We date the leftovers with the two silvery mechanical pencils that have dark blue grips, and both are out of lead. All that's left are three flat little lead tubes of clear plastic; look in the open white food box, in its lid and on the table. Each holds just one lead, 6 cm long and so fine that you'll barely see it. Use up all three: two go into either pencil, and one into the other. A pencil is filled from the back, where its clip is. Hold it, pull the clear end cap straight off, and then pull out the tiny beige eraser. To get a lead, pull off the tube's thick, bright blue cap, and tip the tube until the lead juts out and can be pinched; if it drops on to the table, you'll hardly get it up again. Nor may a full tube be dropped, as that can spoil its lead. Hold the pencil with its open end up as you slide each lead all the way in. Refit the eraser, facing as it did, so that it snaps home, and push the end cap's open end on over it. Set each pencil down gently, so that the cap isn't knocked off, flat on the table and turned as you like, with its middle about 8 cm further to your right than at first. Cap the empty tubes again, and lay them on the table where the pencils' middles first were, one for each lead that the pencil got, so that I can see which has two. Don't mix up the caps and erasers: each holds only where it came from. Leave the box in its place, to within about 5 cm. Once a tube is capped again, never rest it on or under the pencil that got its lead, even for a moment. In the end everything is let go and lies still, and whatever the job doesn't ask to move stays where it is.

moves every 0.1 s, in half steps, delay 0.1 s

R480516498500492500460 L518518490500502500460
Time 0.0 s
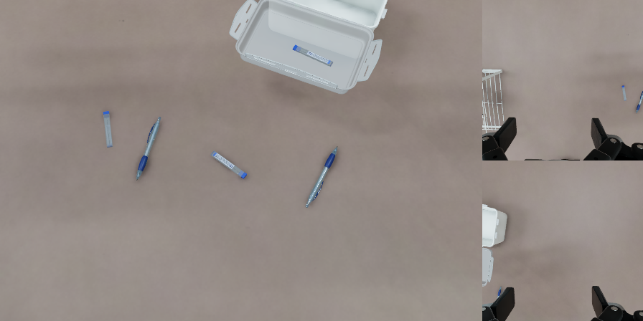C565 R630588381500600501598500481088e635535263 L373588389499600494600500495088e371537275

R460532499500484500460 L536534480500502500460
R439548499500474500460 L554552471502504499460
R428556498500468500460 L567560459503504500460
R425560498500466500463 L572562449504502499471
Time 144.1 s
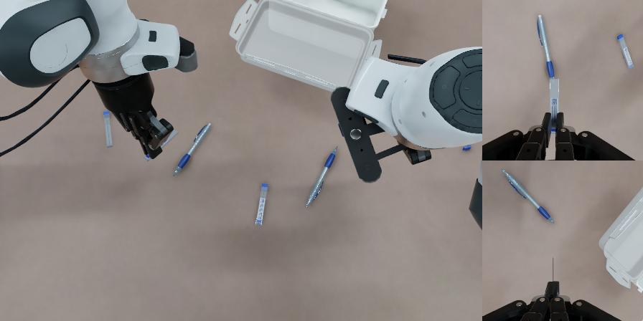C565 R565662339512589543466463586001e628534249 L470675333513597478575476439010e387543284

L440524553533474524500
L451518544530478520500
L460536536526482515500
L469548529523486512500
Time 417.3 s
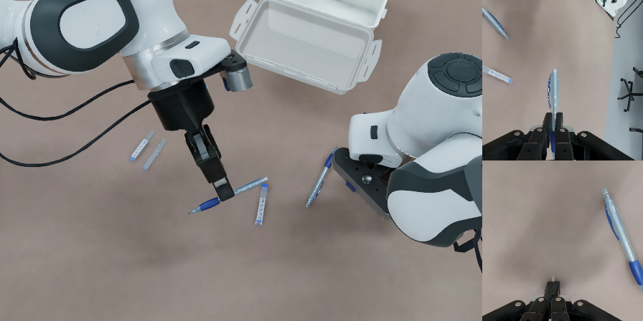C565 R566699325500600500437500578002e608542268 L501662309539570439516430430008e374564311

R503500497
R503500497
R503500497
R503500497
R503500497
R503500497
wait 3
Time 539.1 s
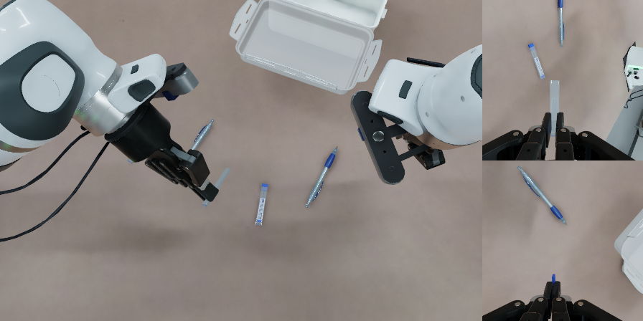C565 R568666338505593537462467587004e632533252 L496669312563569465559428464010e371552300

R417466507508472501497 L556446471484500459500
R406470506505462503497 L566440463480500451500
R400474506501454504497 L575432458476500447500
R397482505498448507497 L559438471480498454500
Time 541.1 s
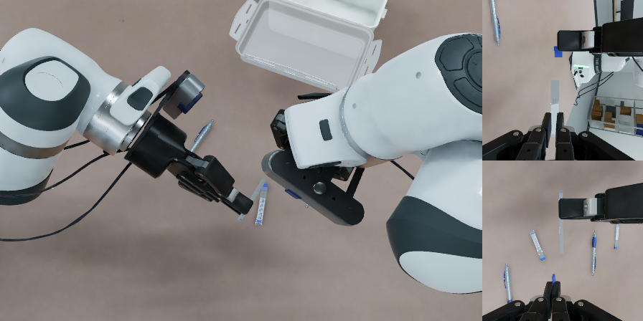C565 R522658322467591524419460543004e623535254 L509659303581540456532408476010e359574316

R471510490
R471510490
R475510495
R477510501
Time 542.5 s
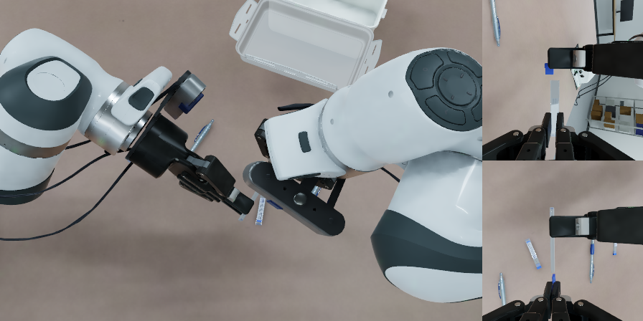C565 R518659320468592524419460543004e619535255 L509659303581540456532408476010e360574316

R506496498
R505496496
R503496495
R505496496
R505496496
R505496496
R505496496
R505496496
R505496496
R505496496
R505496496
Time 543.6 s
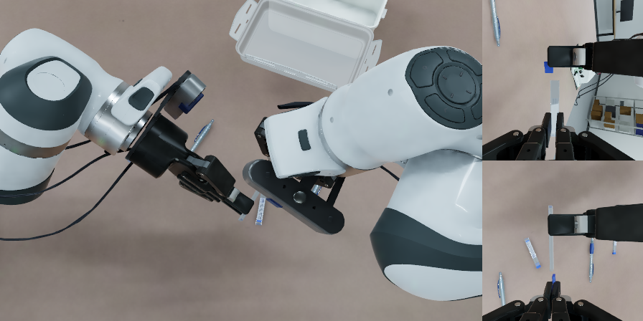C565 R518659320468592524419460543004e619535255 L509659303581540456532408476010e360574316

R505498496
R505500496
R505500496
R503502497
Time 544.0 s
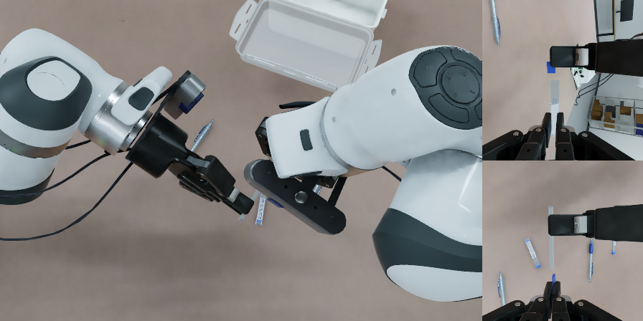C565 R518659320467591524419460543004e620535254 L509659303581540456532408476010e360574316

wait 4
L497502500
R497500497
R497500497 L497504500
R496500495500498500497 L497504500
R496500495 L497506500
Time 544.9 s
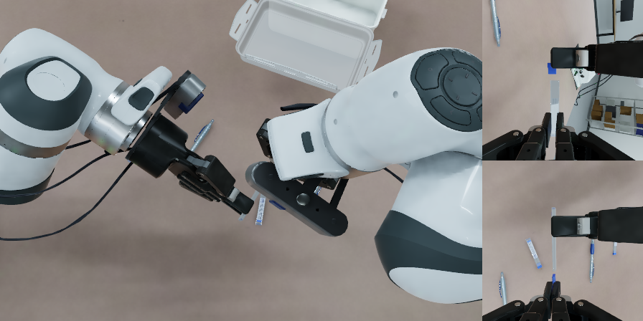C565 R518659319468592524419460543004e620535254 L509659303581540456532408476010e359574316

R495500494 L497506500
R496500495 L499504498
R497500497
hold
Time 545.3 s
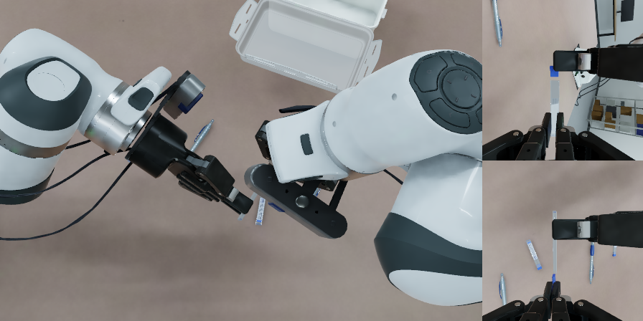C565 R518659319467592524419460542004e620535254 L509660304581540456533409476010e360574316

hold
hold
hold
R499500498
R497500497
R497500497 L502502499
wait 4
R497500500
R499500498
R497500497500498500497
R496500495
R496500495
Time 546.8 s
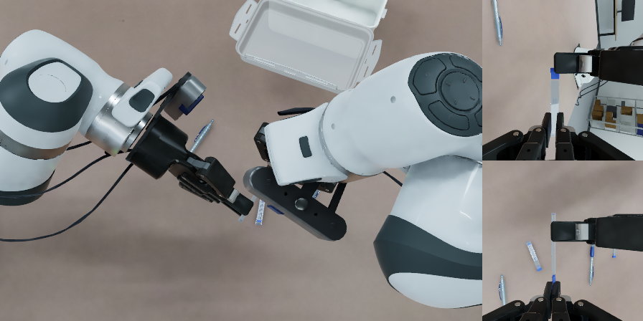C565 R517659318467592524418460542004e620535254 L509660303580540456533409476010e360574316

R496500495
R497500497
R497500497
R497500497
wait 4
R497500497
R496500495
R496500495
R495500494500498500497
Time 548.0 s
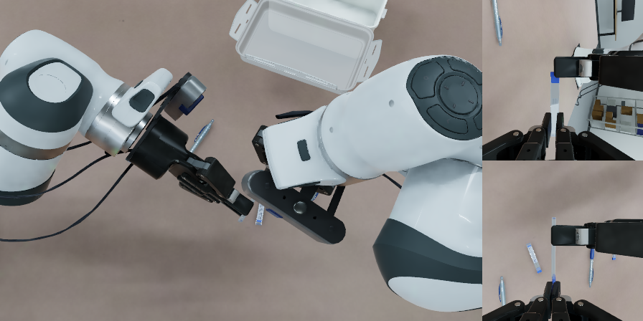C565 R517659317467592523418460541004e620535254 L509660303580540456533409476010e360574316

R495500494
R494500492
R494500492
R494500492
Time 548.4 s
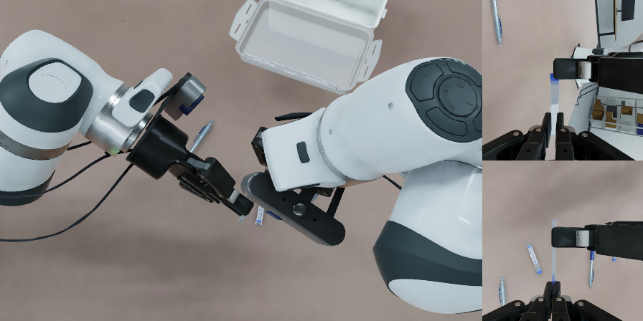C565 R516659316467592523418460541004e620535254 L509660303580540456533409476010e360574316

R495500497
R495500497
R495500497
R495500497
R495500497
R496500498
R496500498
R496500498
R496500498500498500517
R496500498500498500517
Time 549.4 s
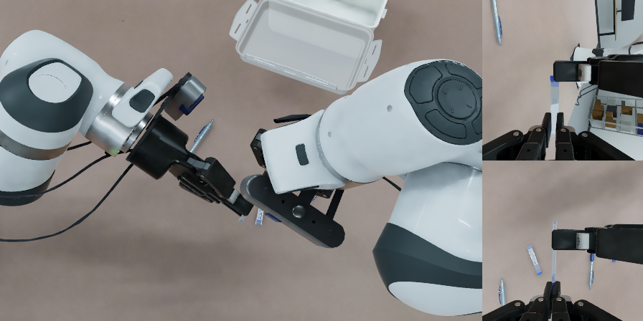C565 R516659316467592523418460541004e620535254 L509660303580540456533409476010e360574316

R496500498500498500517
R498498504500500500506
R503498510 L502496496
R505500512 L500496494
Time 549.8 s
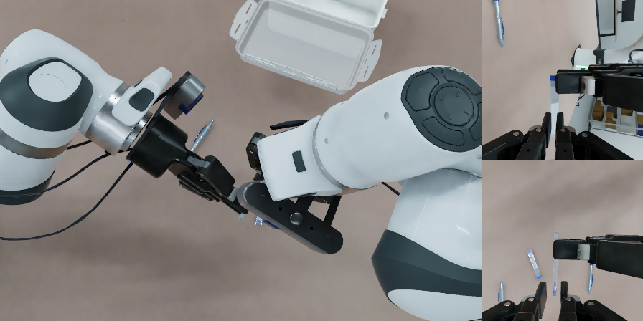C565 R515659314467592523417460539021e620535253 L509661304580541457533409476010e360575316

R505500512 L500496494
R505500512 L500496494
R505500509 L500496494
R502502506 L500496494
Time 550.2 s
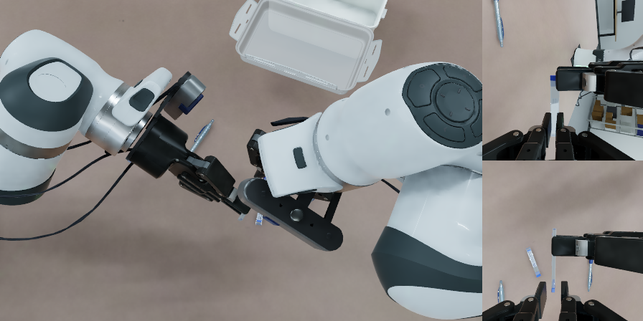C565 R515659315467591523418460540021e620535254 L509661304580540457533409476010e360575317

L499496496
R511502519 L500498497
R521500540
R540500560500504500500
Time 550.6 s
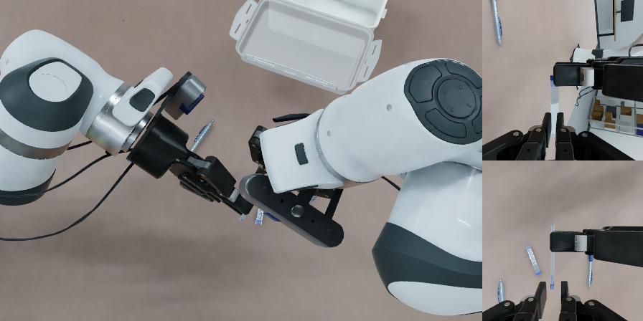C565 R516659317467591523418460541021e620535254 L509660304581540456532409476010e360575317

R553500573502508499500
R546500558502508499500
R558504540503518495500
R570506527504528492500
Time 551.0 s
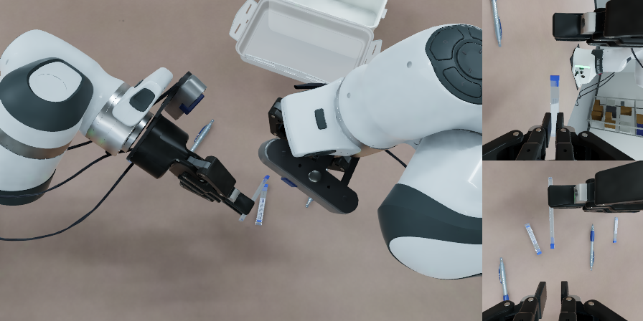C565 R523658327469591526420460545021e621535255 L509660304581540456532409476010e360575317

R586508519505540491500
R599508516505546491500
R606504511507548489500
R605500506508548491500
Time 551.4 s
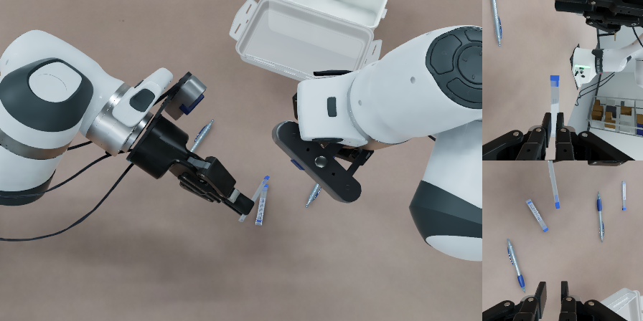C565 R534661333479592533429462559021e623535256 L509660303581540456532409476010e360575317

R603498505508546491500 L486506509505498509500
R603500505508546491500 L476512521509498516500
R605502506505544491500 L460518533515498527500
R606504508502542493500 L445526544521498537500
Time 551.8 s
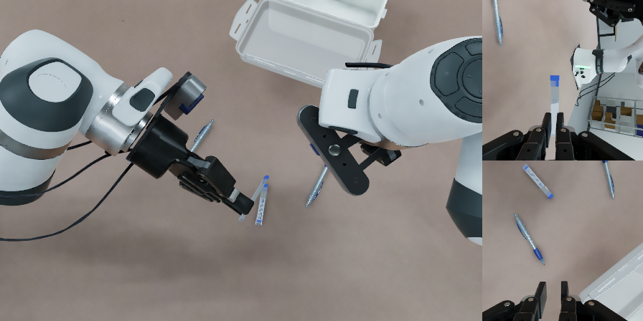C565 R548661337494592540444464575021e627534254 L509660304580541457534409476010e360573316

R590504505502532496500 L440530543521500540500
R592504507500528497500 L434532543523502543500
R595506507497524497500 L432534544525502545500
R600506507495524497500 L434534545525502545500
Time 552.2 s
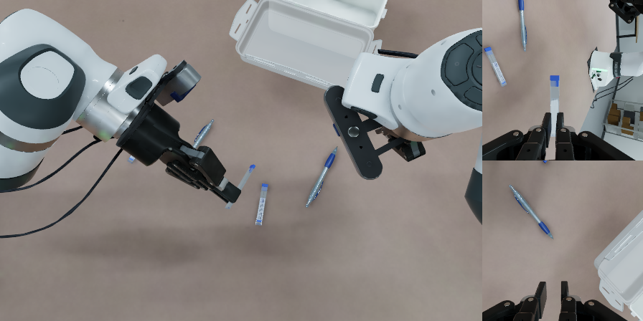C565 R561663341504592539458466584021e629534253 L503663309575554461545416471010e363563309

R603508507492520499500 L436534546525502545500
R602508506487518503500 L439530546525502545500
R601510502484516506500 L442526549525500545500
R598510501482512507500 L443522553525500542500
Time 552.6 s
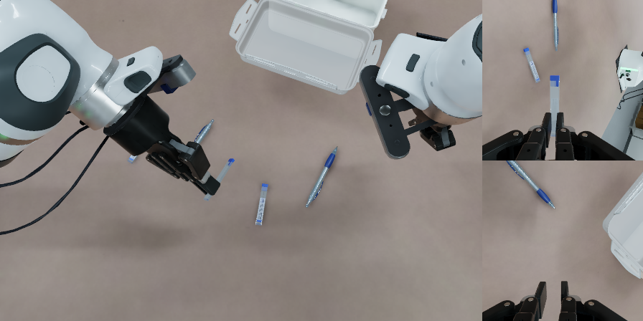C565 R576664345510593535468469590021e632533253 L495668314564569465559428464010e370552299

R598512501481508508500 L444516555525500542500
R594512500479506510500 L447510558525500539500
R592512501479504510500 L448506559524500538500
R588512502479504510500 L451502560524500538500
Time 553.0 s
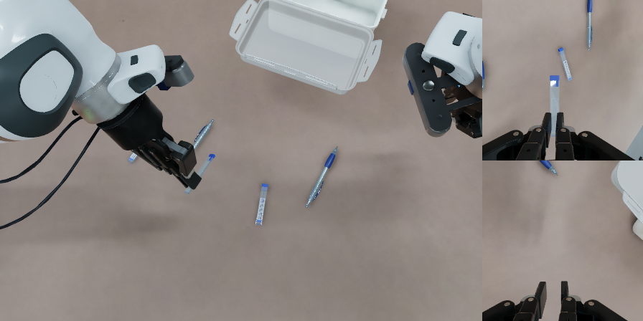C565 R589666348510596527475476594021e635533253 L488673318552581471570441459010e377546292

R588512502479504510500 L451498560522498536500
R586514503478504511500 L454496560522498536500
R586514506478504511500 L452494558522498536500
R586512512479504510500 L452494558522498536500
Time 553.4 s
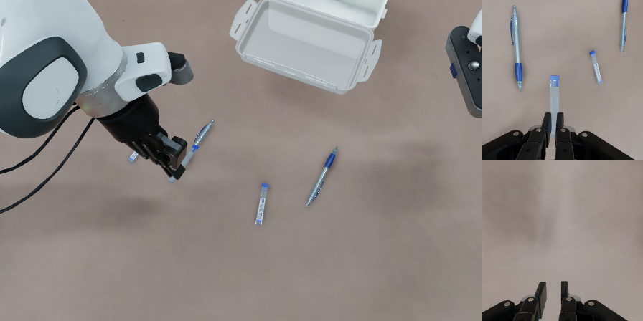C565 R606668351506599515480486597021e639534254 L480677325535591480579460454010e383543286

R585512517479504510500 L452492558521498534500
R585514523478504508500 L452492558521498534500
R586518527478504505500 L454490560521498534500
R560518525484502503500 L451502562522498536500
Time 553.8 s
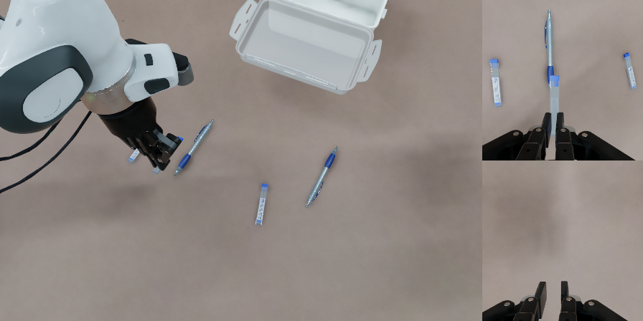C565 R619669352501600505485495599021e641534256 L473681331519597488584477451010e387543284

R532518520490500501500 L448514565524498538500
R507516512494498500500 L461530553519498529500
R497512505 L481540540513498518500
R494510505 L497536531505498509500
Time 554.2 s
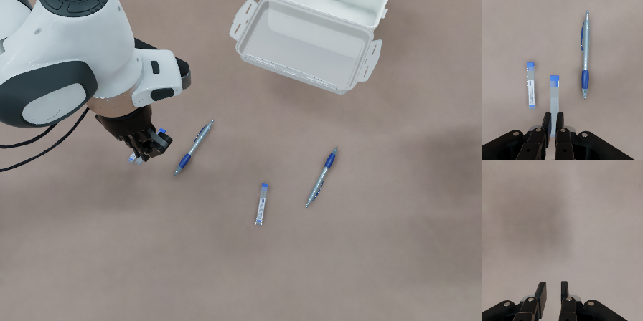C565 R626670355500600501486499599021e639534259 L465685336503600498587497450010e390544284

R493508504 L506538529
R493506504 L510532531
R495506504 L513528531
R497504503 L513518528506498500500
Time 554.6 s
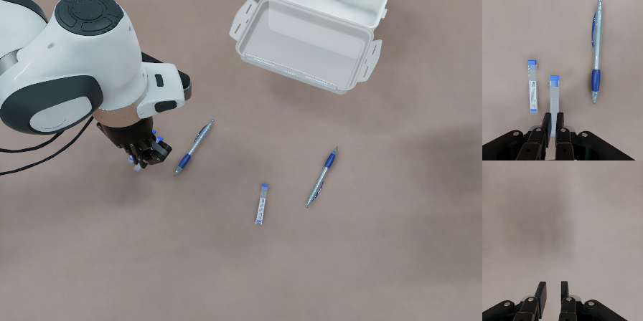C565 R625671355499600500485500599021e638534260 L464692336500600497587499450010e392547288

L513512528507500499500
L513508531507500499500
L512504529507498499500
L510504531506498500500
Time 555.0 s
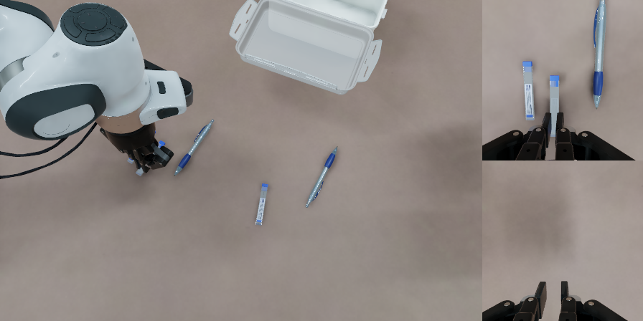C565 R625672355500600499485501599021e637535261 L464696336500600497587499450010e393549291

L510504531506498500500
L512502529507498499500
L512502529507498499500
L512500529507500499500
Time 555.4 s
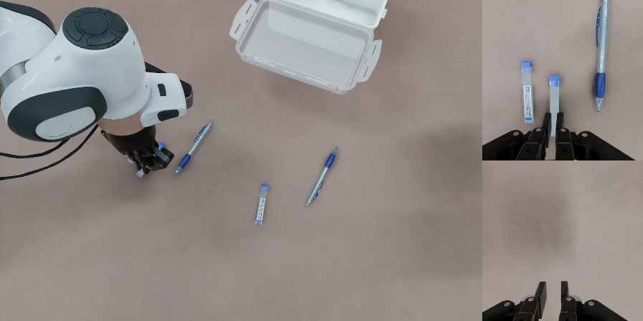C565 R625672355500600499485501599021e637535261 L464698336500600497587499450010e394550292

L509500529506500500500
L510496531506500500500
L509496529506498500500
L509496529506498500500
L509496529506498500500
L509496529506500500500
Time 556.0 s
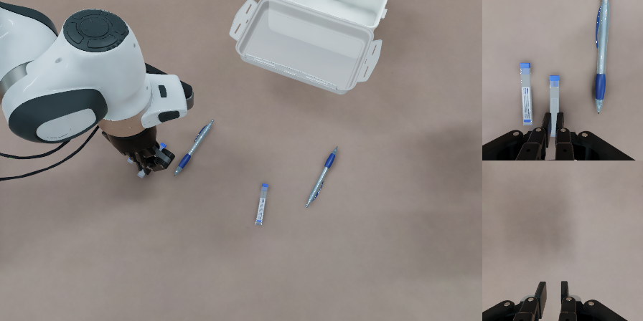C565 R625672355500600499485501599021e637535261 L464698336500600497587499450010e394550292

L508496525
L509496516
L504498507
hold
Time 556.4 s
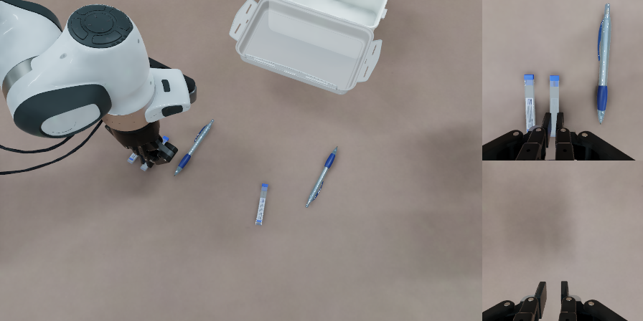C565 R625672355500600499485501599021e637535261 L465698340500600499587500450010e395551293

hold
L496498498
L496498498
L496498498
L496498498
hold
L496498498
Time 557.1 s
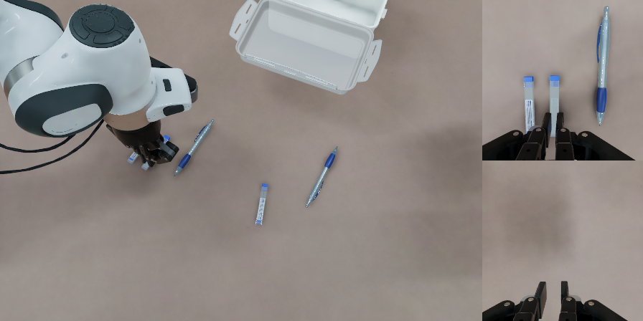C565 R625671356500600500485500599021e637534261 L466698340500600500587500450010e396551293

hold
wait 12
L502496499500500500507
L502496499500500500507
L502468499500500500507
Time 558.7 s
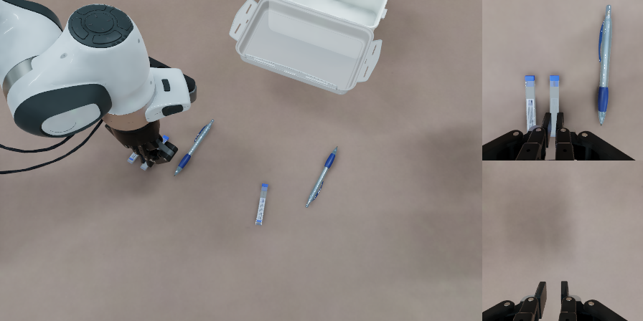C565 R625671355500600499485501599021e637534261 L465698340500600500587500451013e395551292

L502444499
L510424497501512502511
L519414495500522503511
L530436493500536503510
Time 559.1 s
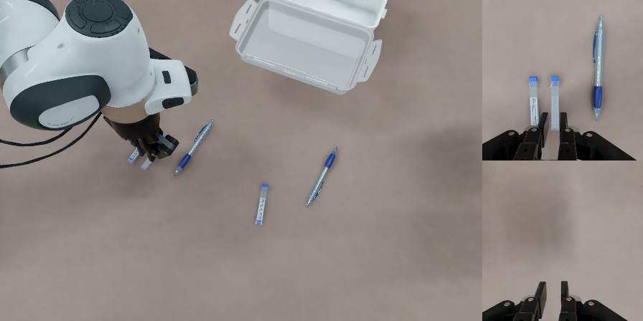C565 R625671355500600499485501599021e637534261 L466692341499600501586501448023e394548290

L543462492497546503500
L551486496496550501500
L558500501496552501500
L562508505496554501500
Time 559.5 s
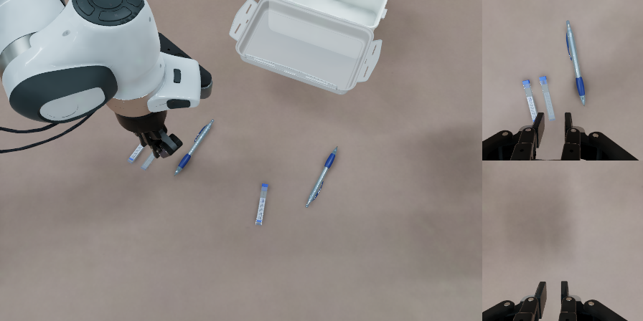C565 R625671355500600499485501599021e637534261 L470684339498600503572504431028e393545285

L567514509497556503500
L572518508495556504500
L575520508495556504500
L577520508495556504500
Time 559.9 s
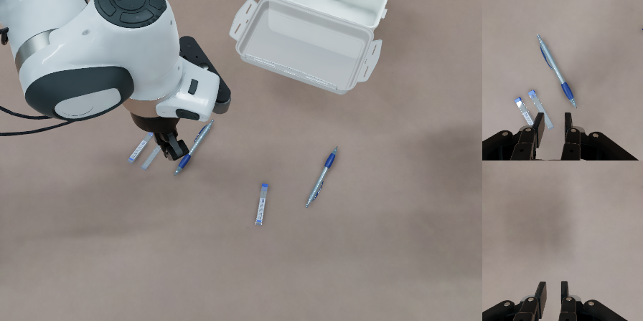C565 R625671355500600500485500599021e637534261 L476683339497600505550506414028e395547287

L577520508495556504500
L576518509495556504500
L575518508497556503500
L575518508497556503500
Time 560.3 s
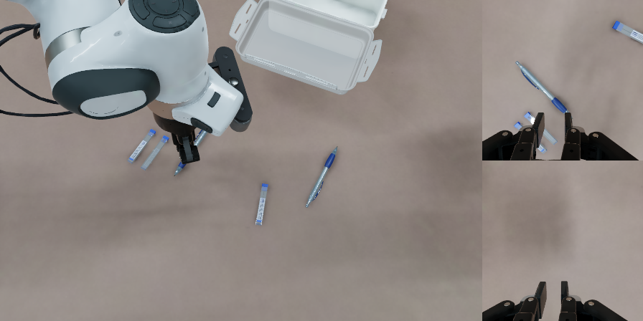C565 R625671355500600500485500599021e637534261 L483683340496600507524508403028e398550290

L573520506497556503500
L573520506495556504500
L573520506495556504500
L573520506495556504500
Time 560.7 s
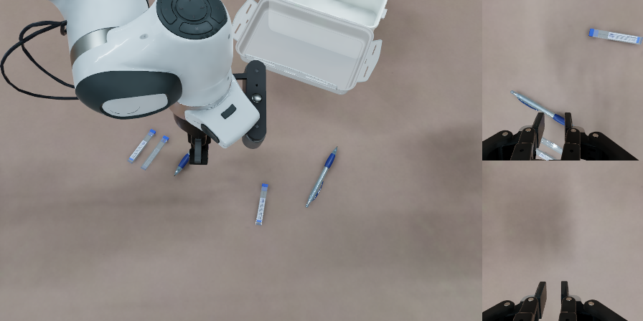C565 R625671355500600500485500599021e637534261 L491682340496600509496509400028e400553293

L573522506495556504500
L573522506495556504500
L575522505495554504500
L575522505495554504500
